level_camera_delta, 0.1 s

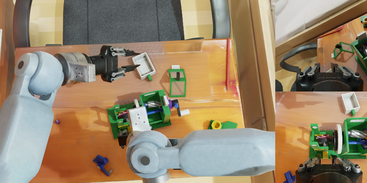R -19 1057 229, -15 92 36, 97 6 25, 26. L -1 964 403, 72 60 36, 0 52 -86, 29. Camera 1099, 0 95 31, 100 0 0

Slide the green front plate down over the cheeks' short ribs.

R500500500500500500501 L495494501493491494501
